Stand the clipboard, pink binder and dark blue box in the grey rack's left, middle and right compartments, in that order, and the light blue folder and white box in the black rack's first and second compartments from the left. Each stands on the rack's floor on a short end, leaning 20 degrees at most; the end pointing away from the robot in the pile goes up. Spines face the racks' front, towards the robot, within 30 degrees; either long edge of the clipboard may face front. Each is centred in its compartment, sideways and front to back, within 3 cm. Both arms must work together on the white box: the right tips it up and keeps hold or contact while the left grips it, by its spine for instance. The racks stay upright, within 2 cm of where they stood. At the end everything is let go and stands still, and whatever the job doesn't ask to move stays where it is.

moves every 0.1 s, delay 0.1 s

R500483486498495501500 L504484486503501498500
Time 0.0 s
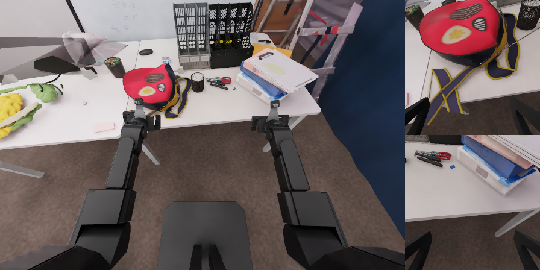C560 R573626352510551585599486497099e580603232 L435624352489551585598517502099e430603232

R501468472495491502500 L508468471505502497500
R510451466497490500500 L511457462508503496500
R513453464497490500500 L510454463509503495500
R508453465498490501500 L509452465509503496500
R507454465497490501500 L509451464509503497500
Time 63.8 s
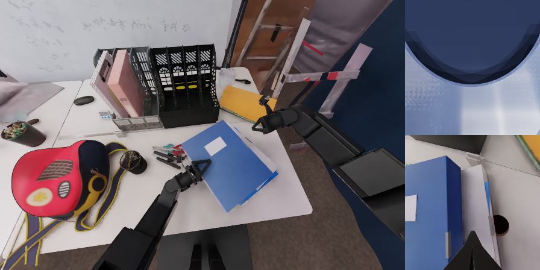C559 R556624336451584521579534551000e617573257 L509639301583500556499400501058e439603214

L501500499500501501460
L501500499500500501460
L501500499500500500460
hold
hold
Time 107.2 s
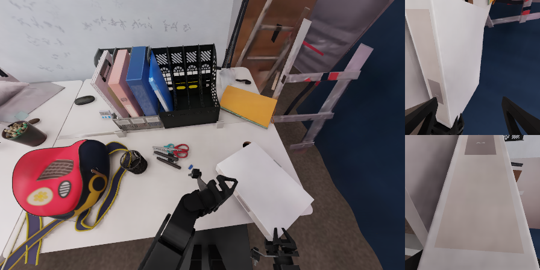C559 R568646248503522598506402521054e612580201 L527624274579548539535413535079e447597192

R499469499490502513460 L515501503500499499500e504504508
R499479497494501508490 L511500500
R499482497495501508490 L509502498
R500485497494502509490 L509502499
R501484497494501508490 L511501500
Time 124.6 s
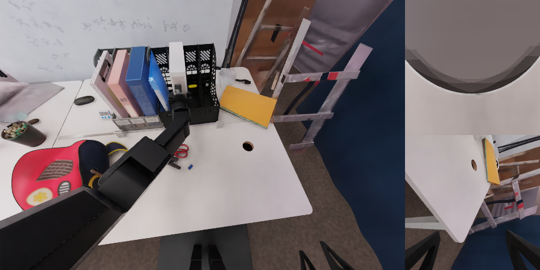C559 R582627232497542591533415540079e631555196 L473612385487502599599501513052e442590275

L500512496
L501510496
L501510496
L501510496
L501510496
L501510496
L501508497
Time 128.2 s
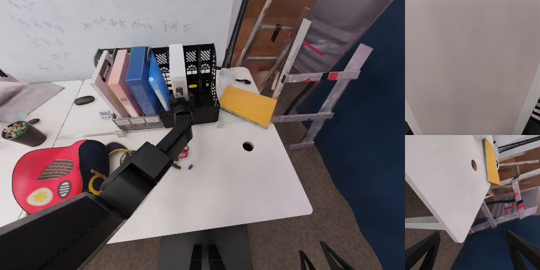C559 R582627232497542591533415540079e631555196 L476613377486503599599498514066e443593269

L500499465
L503497471
L502495470
L497490469
L496489469
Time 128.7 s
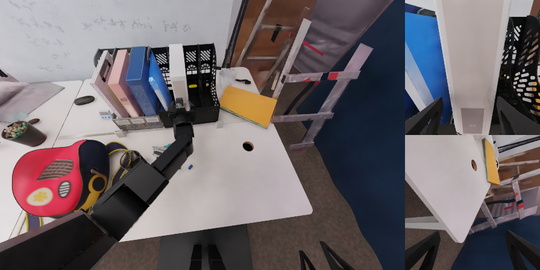C559 R582627232497542591533415540079e631555196 L475610363485504599599499515066e438597258

L493485464
L490476458
L493483471e483502474
L499494488e495502486
L500502498
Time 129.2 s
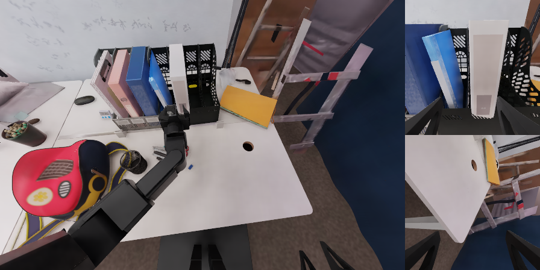C559 R582627232497542591533415540079e631555196 L471603350486503599599501514066e430599248

L502502498
L502502498
L502502498
L501502498
L500503498
L500502499
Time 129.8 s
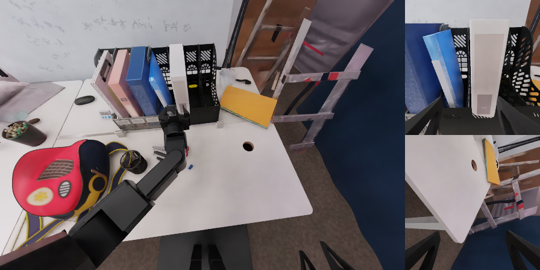C559 R582627232497542591533415540079e631555196 L472604350486503599599501514066e430599247

hold
hold
hold
hold
hold
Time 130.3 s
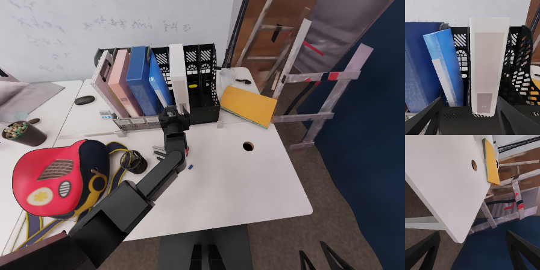C559 R582627232497542591533415540079e631555196 L472604349486503599599501514066e430599247

hold
hold
hold
hold
hold
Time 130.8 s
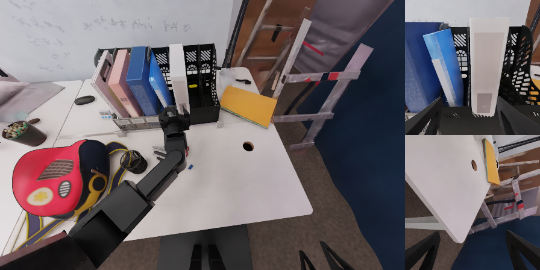C559 R582627232497542591533415540079e631555196 L472604349486503599599500514066e430599247

hold
hold
hold
hold
hold
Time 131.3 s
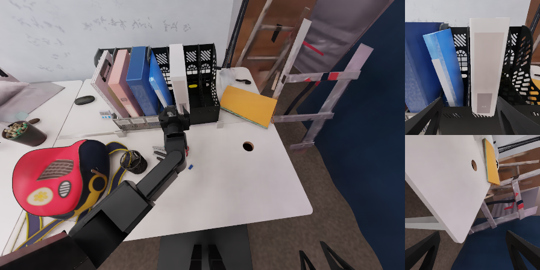C559 R582627232497542591533415540079e631555196 L472604349486503599599500514066e430599247

done
